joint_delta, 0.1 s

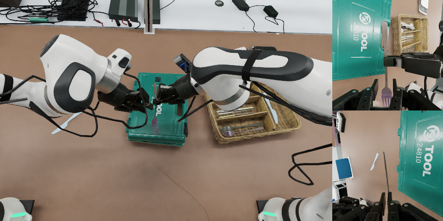R joints 50 5 -4 -130 76 147 -16, 371 -4 239, -2 70 -71, 2 -71 -70, 9. L joints 44 21 -100 -139 -38 169 -12, 331 30 264, 1 -71 -70, 3 -70 71, 32. Camera -2 2 903, 45 -5 -89, 0 -100 6

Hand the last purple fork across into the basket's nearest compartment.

R493482496481498491492491 L665498366471548454472499
